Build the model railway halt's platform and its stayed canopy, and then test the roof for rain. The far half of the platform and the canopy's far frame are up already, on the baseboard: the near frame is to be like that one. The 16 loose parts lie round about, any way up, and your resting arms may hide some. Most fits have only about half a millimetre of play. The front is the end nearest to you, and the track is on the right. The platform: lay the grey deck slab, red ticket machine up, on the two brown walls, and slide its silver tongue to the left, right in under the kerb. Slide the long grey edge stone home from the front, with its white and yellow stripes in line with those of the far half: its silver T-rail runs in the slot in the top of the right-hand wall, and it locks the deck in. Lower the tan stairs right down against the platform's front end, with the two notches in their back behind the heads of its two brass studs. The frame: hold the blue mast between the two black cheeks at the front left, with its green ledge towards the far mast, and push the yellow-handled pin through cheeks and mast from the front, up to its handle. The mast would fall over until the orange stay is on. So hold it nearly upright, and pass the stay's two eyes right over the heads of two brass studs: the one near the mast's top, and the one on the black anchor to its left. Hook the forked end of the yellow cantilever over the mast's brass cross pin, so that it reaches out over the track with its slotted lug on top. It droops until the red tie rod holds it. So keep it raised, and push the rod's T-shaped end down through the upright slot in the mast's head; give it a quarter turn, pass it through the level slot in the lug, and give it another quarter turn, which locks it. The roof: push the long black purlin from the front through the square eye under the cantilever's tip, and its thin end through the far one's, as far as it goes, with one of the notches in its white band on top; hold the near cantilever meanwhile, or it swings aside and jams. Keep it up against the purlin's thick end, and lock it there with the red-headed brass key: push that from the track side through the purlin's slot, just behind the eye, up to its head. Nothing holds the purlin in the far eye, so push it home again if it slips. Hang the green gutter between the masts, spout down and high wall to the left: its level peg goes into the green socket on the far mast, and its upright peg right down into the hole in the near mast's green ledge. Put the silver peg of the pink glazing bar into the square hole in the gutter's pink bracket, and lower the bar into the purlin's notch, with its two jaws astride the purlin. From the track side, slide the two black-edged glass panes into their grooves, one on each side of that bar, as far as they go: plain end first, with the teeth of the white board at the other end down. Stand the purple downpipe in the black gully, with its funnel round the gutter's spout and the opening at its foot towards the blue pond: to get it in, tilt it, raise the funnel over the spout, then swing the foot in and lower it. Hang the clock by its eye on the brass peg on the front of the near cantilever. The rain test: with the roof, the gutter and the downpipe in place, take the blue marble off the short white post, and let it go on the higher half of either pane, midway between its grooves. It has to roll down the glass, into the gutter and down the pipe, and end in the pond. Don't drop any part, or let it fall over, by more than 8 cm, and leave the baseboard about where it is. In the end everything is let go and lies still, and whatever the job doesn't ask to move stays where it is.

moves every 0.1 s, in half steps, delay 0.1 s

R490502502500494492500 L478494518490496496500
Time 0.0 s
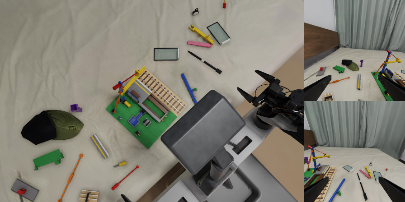C578 R588696315436532570573496568094 L464696202434530569571493571094

R480502501499486483500 L457490539481494491500
R476502503495486482500 L447496541475492489500
R475502504495486482500 L436520523475488486500
R475506507498486482500 L427530512477486484500
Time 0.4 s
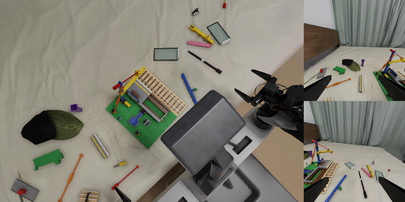C578 R584697315435541564565489575094 L455692209432539563568499574094

R476506508496486483500 L433536512479492484500
R475508507493486483500 L419538494481482485489
R471508506493482483500 L431546499485490484489
R477510511495486485500 L433544496486492485494
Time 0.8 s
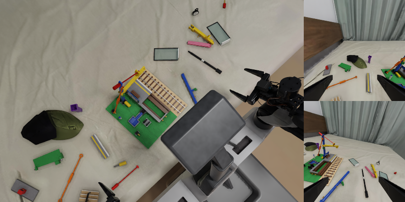C578 R579699316433550555555483582094 L442697211432550554564503577084

R475512510494484486500 L436548493488494484490
R471514509494482486500 L433548491489492485491
R472514510494482486500 L437550489489492485495
R471518509492480488491 L440552489489494485491
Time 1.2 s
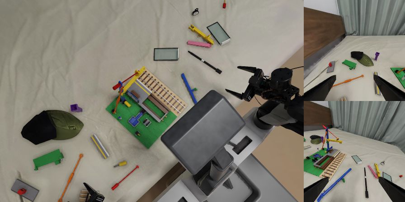C578 R574701317433559545542481589094 L429704210434558548561505579075

R474520514492482488491 L440550489491494486491
R475522515492482488494 L440548489492494488495
R475524515491482489489 L441550488492494488491
R474528517491482489490 L440550486492494488492
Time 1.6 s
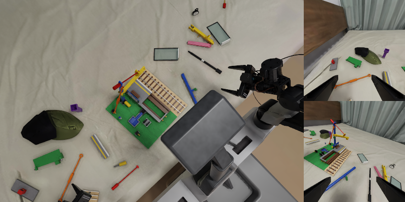C578 R569705319432566532527482595081 L417712208436564542559506581063

R475528515491482489495 L443550486495494488495
R474532514490480493488 L441550485495494488491
R474536517488478495488 L442552483492494488492
R478538518488482492494 L444550485494494489500
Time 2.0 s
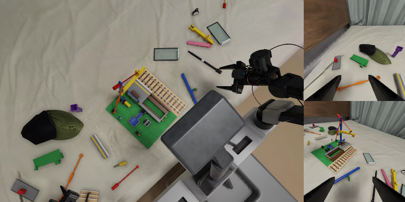C578 R564711321432571517511487598065 L405719206438569537556506582051

R480542519488482495488 L444550485495494488492
R478544515487478499488 L442552483495494488492
R482548517486482498493 L444548485495494488495
R484554518486482501486 L445550483495494488495
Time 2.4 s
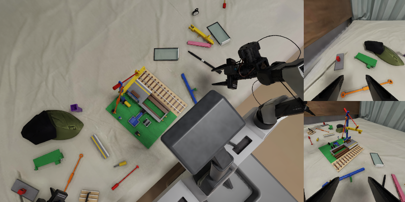C578 R560719324432573502497494600053 L393727204442575533554505584043

R485558516488482505487 L441550485495494490495
R489560515486484504493 L444550485497494489500
R492564512485484505489 L444550485497494489500
R494568513486484509490 L441548485497492489500
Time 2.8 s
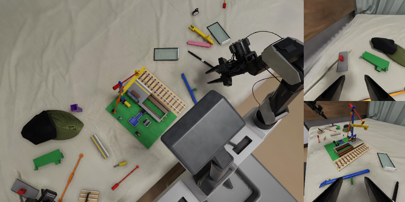C578 R557729326429569487483500598036 L381735201445578529551504586039

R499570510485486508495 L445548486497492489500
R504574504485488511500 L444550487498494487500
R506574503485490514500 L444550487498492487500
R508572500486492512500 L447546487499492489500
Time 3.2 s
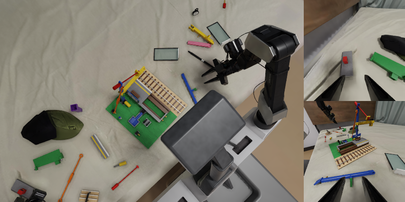C578 R557739327425562476473505596031 L371741200448582525548504588039

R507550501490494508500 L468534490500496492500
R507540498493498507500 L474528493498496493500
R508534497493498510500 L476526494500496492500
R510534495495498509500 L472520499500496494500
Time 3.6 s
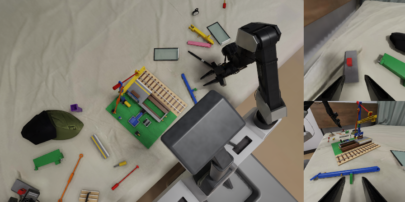C578 R558749327422554469467507594031 L362746198452585522546502589039

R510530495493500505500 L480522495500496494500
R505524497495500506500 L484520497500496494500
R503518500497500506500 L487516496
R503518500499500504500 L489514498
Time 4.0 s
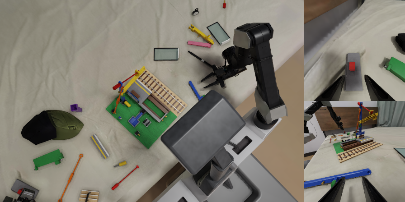C578 R560754326420550466467510594031 L358749198454586521544501590039

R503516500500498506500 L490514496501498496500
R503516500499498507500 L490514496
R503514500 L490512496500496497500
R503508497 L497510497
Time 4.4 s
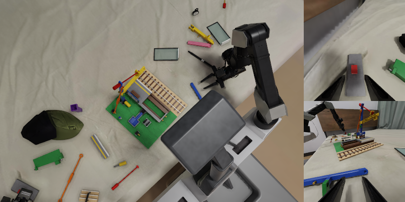C578 R560757326419547466465508593031 L355750197454586521543501590039

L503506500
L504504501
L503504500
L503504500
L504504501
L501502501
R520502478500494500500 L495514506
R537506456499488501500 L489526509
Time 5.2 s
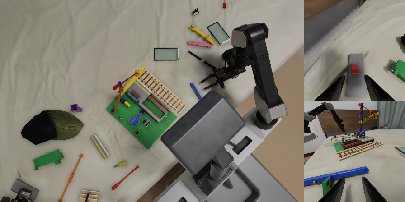C578 R561757324419547464463507593031 L355751197454587520542501591039

R541508454494490497500 L489532512500502497500
R532508467494494497500 L495528512
R514510472496496499500 L493522510
R501512472497496497500 L495520509
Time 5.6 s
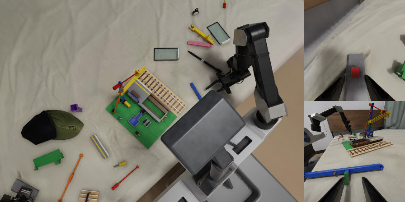C578 R567758317421545459458509590031 L353756198455587520542501591039

R496512472 L493518507
R494510476501494501500 L496514507
R498508485 L497510506
R494508489 L497510506
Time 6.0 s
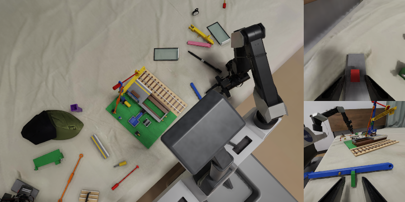C578 R567760312422545456456511589031 L352759199456587520542500591039

R488508492 L496510507
R487506491 L496512507
R487506491 L496512507
R490506493 L496510507
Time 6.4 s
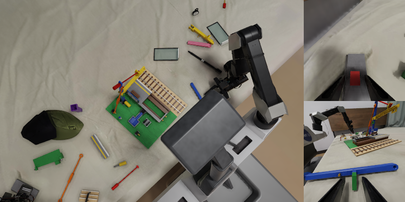C578 R565761311422546457456511589031 L351760199455587520542501591039

R493504496501498501470 L497506506500500500462
R496502499501498501470 L499504504500500500462
R497502500501498501485 L502502504500502500477
R499502499501498501494 L502500504500502500486
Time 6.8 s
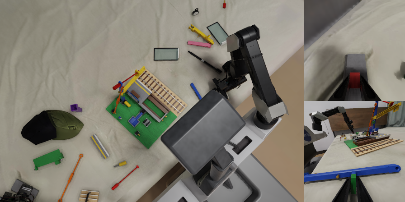C578 R564762311422545456456511589008 L351761199456587520542501591016

R499502499501498501494 L502500504500500500486
R500502500501500499494 L499500504500500500486
L499500504
hold
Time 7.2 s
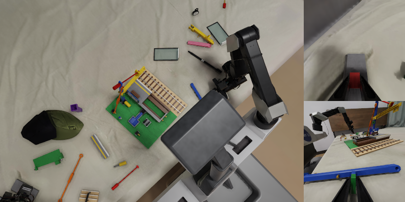C578 R564762310422545456456511589008 L351761200456587520542501591016

hold
hold
R497488506508494488494 L506472500
R498478511514490478494 L510442498
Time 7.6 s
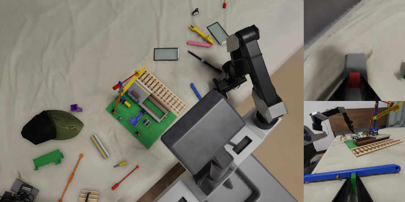C578 R564762311423546456455511589008 L351761200456587520542501591016

R496478510512492481494 L505440497
R492476512513492482494 L517442502502504504490
R493478510516488477494 L544454502
R489474512519486476494 L564464507500500497490
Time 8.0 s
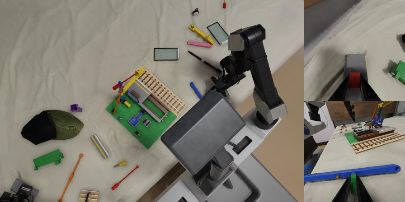C578 R564759313438565457450510586008 L358754200459589520543499590016

R487474515521488476494 L562464515500500497490
R489476512521486476494 L559464527500502497490
R489476509520486478494 L560468529500502497490
R488478508520486478494 L560472532501502499490
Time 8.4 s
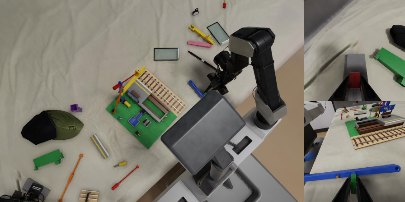C578 R563757316456582464444507583008 L372750204464591520543498590016

R488480508520486478494 L561476534500502497490
R488482505520486478494 L561476534
R489482503521486476494 L560476535500504497490
R490484502523486478494 L560476535
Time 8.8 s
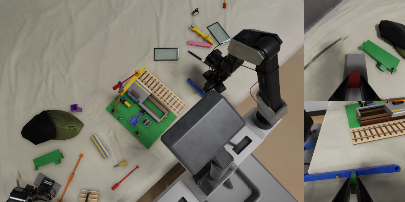C578 R562755319472592473439505579008 L383749209467592519544497590016

R489486503522486479494 L559480537499502499490
R492488500522486479494 L560480538499504499490
R492490500522486479494 L562482539500504497490
R494494497522486479494 L560482541500504500490
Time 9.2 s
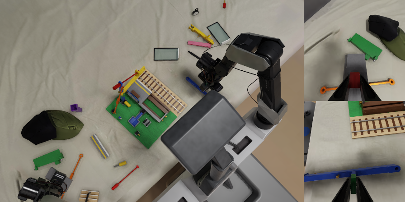C578 R561753321490599489432501574008 L396747215470594518545497589016

R494496497523486478494 L560482541500504500490
R496498496523486478494 L562482542500504500490
R494500497523484480494 L560484541500504500490
R498502496523484478494 L559486542500506500490
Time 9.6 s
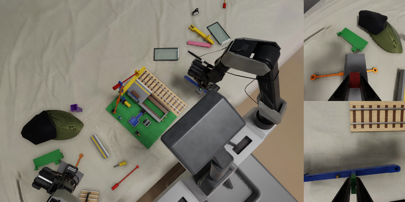C578 R559752323504599509426497567008 L408745222473595517546498589016

R501504496523486478494 L559486542499506499490
R498506496523486480494 L560486544
R501508496526486480494 L563486543500506500490
R503510497526486480494 L563488541500506500490
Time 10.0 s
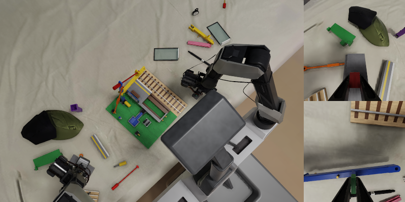C578 R558752325516593533419493559008 L422744230474595515548499588016

R503510497526486480494 L562488542500506500490
R501512499526486480494 L563490543500506500490
R503514497527486482494 L562490545500506500490
R505516497527486482494 L562492545500506500490
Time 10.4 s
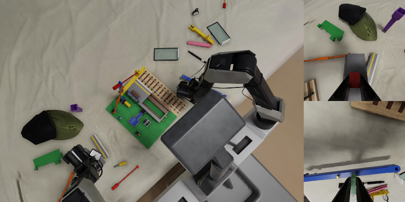C578 R557753326522581554414491550008 L434743238475596515550500587016

R504516498527486482494 L562494545500506500490
R501518501527486484494 L563494546500508500490
R501520501529486486494 L562494548500508500490
R504528501530488487494 L562494548501506501490
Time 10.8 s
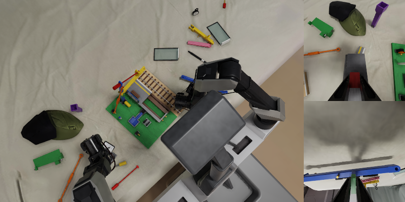C578 R557755327524565572408490539008 L446742246475596514552501585016

R504534501530488487494 L562494548501506501490
R504526498516492491516 L563496546500508500490
R505516497503496494516 L561496546501508501490
R501504499499500499511 L561498546500506503490
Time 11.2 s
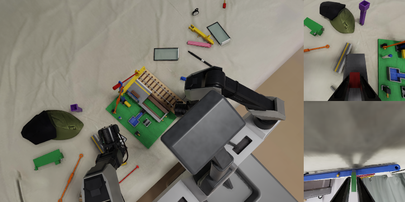C578 R558759328523553582406491532021 L457741254474596515555502584016

L562498548500506503490
R497486479499502501500 L563498549501508501490
R493470456497504503500 L562498548501508501490
R495476466491510510500 L561500546503506503490
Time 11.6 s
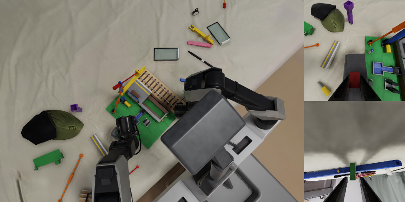C578 R558758325524553581407489535022 L467741262473595515557503582016

R505490488484518518500 L559500548503506503490
R517494505484524523500 L559502548503506503490
R515494508486526528500 L559502551503506503490
R515494508487526526500 L561502549503506503490
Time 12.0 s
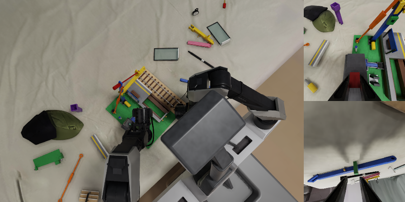C578 R559756322526565571415481548022 L480741272472594519560502580016

R513494506486526525500 L558502549503506503490
R513494506484526526500 L556504551503506503490
R513494506486526528500 L555506552504506504490
R515494508487526526500 L555508552504506504490
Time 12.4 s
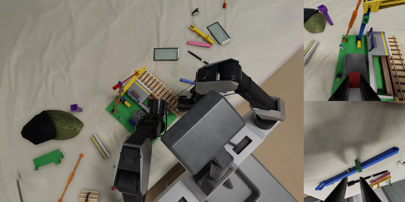C578 R562756322524577559428473564022 L491741282470593522563502578016

R515494508487526526500 L555508552504506504490
R515494508487526526505 L547512558504506504490
R515494508487526526505 L539516562504506504490
R515494508487526526500 L521530551
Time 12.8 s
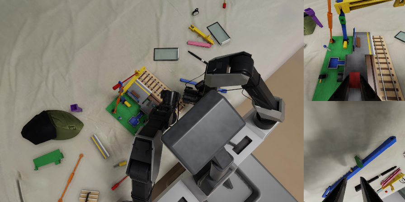C578 R564756323519586547446469578026 L500742294469591526566501575016

R515494508484526526500 L508538536
R515494508484526526500 L499544516
R515494508487526526500 L496542504
R515494508489526525505 L493526499
